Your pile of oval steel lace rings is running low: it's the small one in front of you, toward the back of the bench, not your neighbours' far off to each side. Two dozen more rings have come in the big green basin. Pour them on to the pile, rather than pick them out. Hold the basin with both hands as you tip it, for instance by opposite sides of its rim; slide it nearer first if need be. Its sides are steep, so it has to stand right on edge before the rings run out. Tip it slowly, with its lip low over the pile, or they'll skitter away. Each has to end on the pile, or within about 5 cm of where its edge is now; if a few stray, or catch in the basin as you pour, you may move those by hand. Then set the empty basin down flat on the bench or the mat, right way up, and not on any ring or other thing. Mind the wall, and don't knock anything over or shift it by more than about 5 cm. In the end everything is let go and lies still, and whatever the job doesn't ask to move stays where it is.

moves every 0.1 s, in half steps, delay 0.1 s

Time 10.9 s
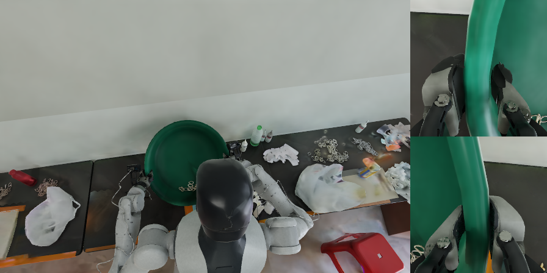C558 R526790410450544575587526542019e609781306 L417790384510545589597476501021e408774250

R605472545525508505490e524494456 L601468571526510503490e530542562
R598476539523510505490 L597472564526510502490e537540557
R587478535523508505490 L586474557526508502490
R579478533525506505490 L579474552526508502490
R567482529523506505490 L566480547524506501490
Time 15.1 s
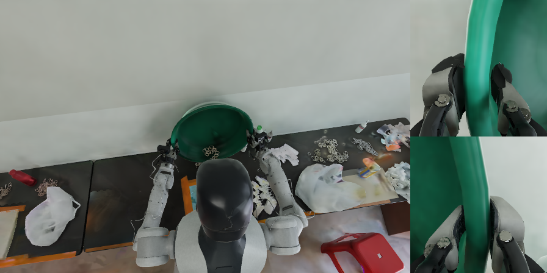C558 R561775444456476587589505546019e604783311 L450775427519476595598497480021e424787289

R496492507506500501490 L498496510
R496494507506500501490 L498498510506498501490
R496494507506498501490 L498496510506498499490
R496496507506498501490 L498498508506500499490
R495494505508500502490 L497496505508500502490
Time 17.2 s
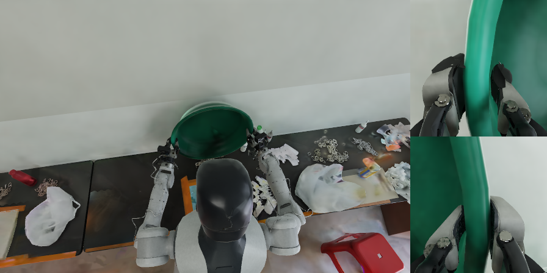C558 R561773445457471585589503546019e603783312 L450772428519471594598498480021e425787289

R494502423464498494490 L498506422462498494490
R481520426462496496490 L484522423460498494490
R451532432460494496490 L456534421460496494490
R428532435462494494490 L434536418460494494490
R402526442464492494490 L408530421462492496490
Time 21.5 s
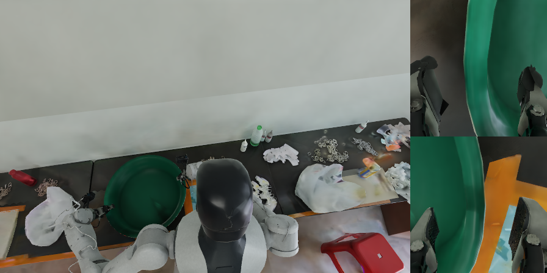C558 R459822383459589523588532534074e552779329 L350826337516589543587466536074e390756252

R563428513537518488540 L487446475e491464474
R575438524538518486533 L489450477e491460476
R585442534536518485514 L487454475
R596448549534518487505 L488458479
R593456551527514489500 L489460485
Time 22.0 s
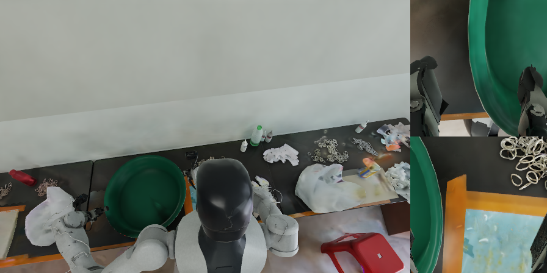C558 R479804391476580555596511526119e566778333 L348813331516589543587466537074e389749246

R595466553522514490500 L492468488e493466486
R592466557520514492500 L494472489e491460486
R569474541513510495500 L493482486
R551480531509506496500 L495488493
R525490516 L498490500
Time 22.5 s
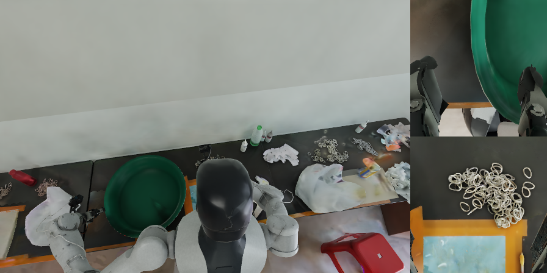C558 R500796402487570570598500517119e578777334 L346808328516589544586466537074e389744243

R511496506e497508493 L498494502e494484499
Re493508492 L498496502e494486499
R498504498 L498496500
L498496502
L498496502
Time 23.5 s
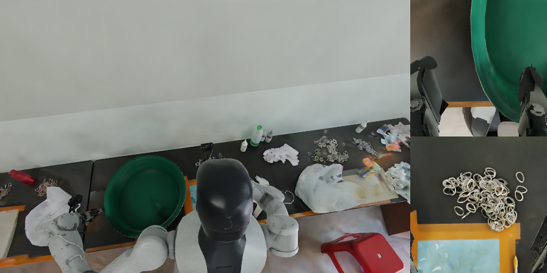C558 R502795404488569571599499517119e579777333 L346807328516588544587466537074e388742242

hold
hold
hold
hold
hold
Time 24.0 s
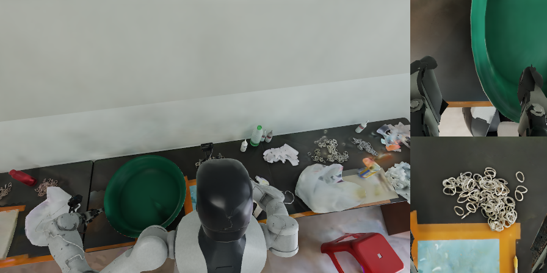C558 R502795404488569571599500517119e579777333 L346807328516588544586466537074e388742242

hold
hold
hold
hold
hold
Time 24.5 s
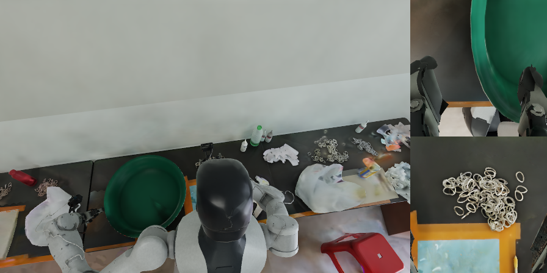C558 R502795404488569571599499517119e579777333 L346807328516588544586466537074e388742242

done
